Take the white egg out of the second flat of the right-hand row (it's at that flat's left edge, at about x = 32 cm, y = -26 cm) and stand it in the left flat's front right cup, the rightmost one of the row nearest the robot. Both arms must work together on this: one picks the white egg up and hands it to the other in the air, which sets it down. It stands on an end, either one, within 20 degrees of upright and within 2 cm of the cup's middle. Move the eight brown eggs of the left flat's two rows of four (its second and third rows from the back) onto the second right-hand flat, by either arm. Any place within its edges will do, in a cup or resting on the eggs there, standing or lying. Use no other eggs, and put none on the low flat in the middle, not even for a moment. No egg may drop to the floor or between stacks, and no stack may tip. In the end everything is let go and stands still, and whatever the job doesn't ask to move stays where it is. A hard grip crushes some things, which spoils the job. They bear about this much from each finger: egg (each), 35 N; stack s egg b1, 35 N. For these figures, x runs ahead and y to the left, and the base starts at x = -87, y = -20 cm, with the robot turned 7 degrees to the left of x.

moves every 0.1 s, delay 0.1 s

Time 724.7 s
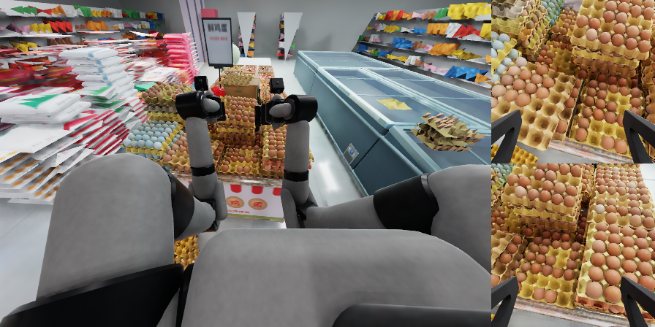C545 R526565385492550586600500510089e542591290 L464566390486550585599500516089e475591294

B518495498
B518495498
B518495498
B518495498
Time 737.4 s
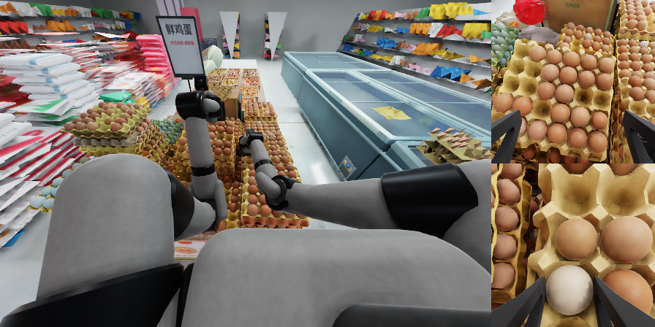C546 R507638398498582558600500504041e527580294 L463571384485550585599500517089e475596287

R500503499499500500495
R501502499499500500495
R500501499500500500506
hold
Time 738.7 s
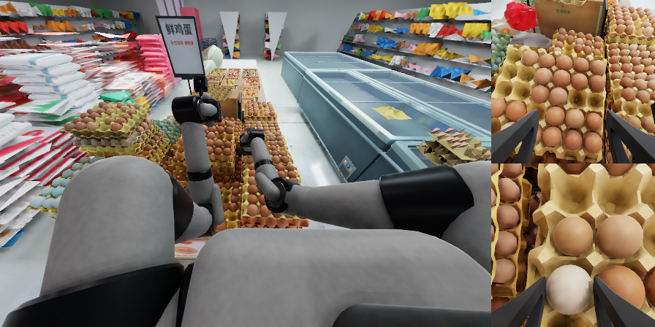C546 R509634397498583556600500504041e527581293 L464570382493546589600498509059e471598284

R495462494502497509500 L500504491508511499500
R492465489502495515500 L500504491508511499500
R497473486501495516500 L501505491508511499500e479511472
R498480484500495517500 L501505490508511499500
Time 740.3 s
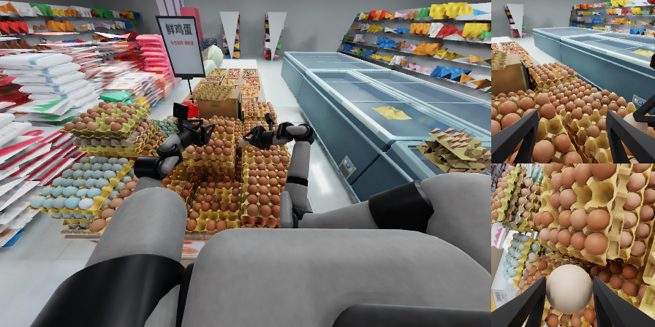C546 R502596374421540546556577530041e538599281 L466573368553499585585501447059e441604245

R490481488502494518500 L500503491508511499500
R489479488502494519500 L499502491508511498500
R488480490501494519500 L499503491508510498500e494497495
R487481490501494519500 L499502491508510499500e494497498
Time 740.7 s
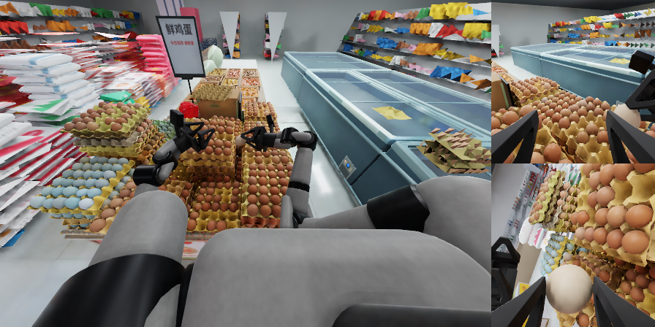C546 R498590369410518540533588535041e539601278 L466574365566488574575507434059e441604242

R486481492502494520500e511507494 L501504491508512499500
R485481493502495520500e516508494 L502503491508512498500
R484486491501494517500 L501502491508511498500
R484483492501494518500 L501498491509511498500
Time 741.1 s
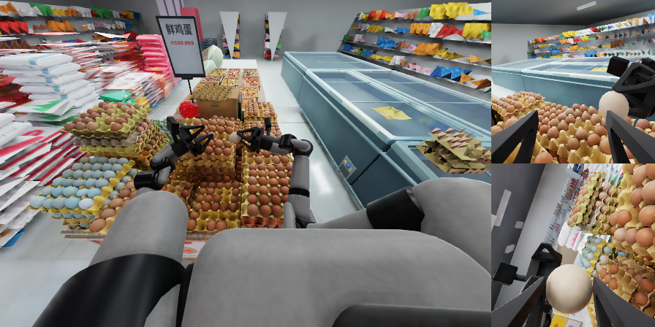C546 R493584365406493532506593537041e542603276 L466576361577480561564514424059e440604242

R484483493502494519500 L501500491509511498500
R484484492502494519500e514504497 L501500491509511498500
R485486492501495517500e514504498 L501499491508510498500
R488488494501496514500 L500498493507509498500
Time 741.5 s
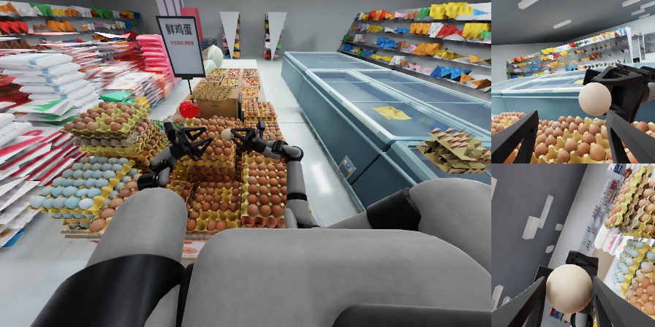C546 R486579362408468525479590537041e544605274 L467577357585473545551521417059e440604245

R491487496501496512500 L500498494506507499500
R494490498501498507500 L500498497504504499500
R495491499501499505500 L500498497503503499500
R494488498502498507500 L500499497503504499500
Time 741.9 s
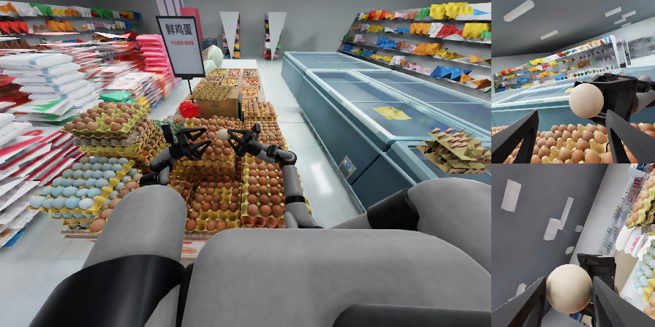C546 R483578360412457521466587536041e546606273 L467577355588469536544526414059e440604248

R493488498502498508500 L500499497504504499500
R493490499501498507500 L500499497504504499500
R493490498501498506500 L500499496504504499500
R493490498501498506500 L500499497504503499500
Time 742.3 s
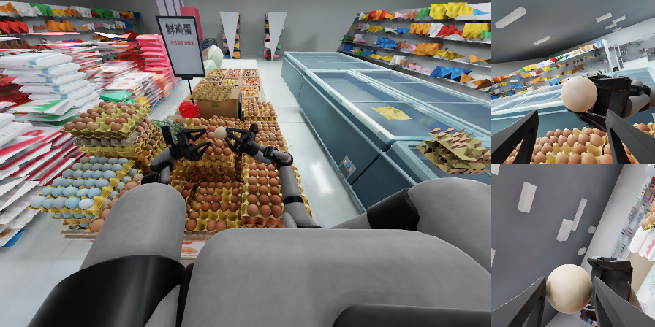C546 R481575358416449518457583535041e546606273 L467577353590467530540529413059e441603250

R496491500501499504500 L500498498
R498494501 L500498499e495497500
R499494502 L499498500e494497499
R499494502
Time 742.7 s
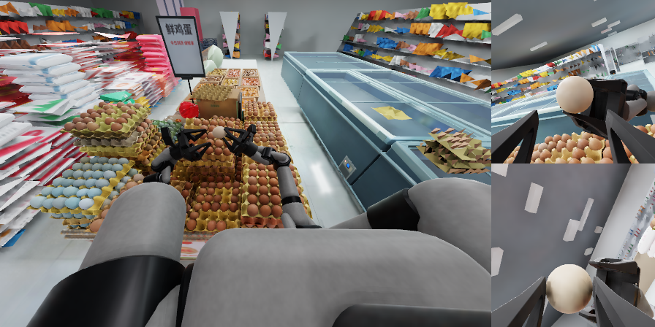C546 R480575358418446517453582534041e545605273 L468577352590466526538531413059e441603251

R499494502 L498498501
R499494501
R499495501
R500496501
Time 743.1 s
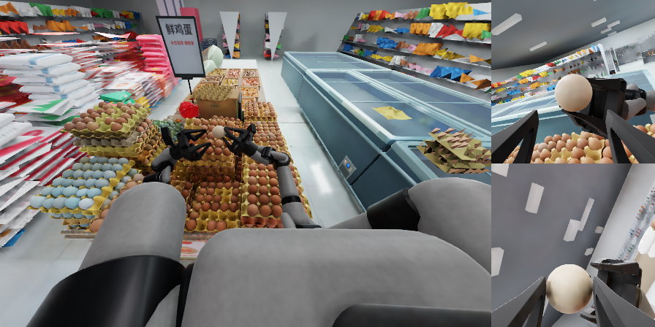C546 R480574358418445517453581534041e545605273 L468577353590465527538531413059e440603251

R500497500
hold
hold
hold
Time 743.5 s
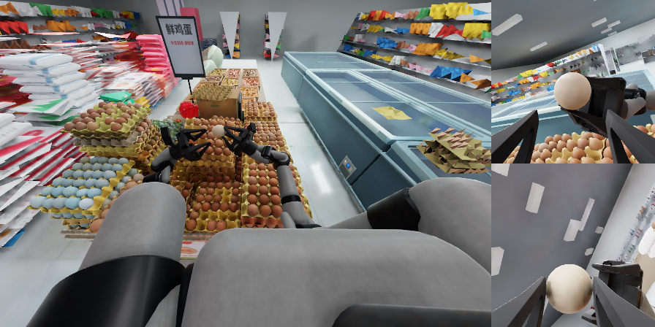C546 R480573358418445517453581535040e545605274 L467577353590465527538531413059e440603251

L508497502
L514495504
L516495503
L513496503
L511498503
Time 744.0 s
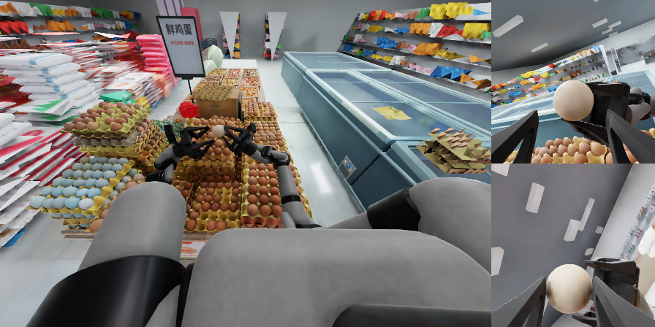C546 R480573358418445517453581535040e545605274 L471574354590465527539532414059e440603251

L510499503
L509499503
L509499503
L510498502
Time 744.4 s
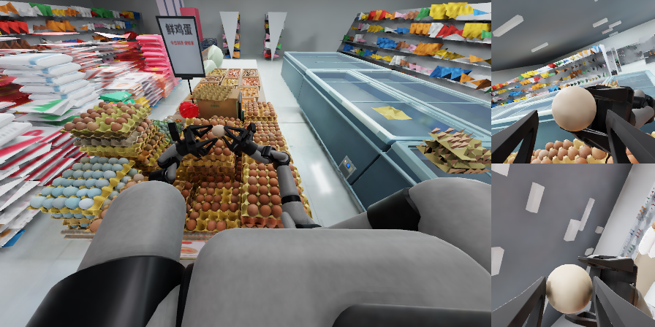C546 R480573358418445517453581535040e545605274 L474573355590465527539532414059e440603252

L509499502
L506500502499501501495
L503502501498500501495
L502502501499500501492
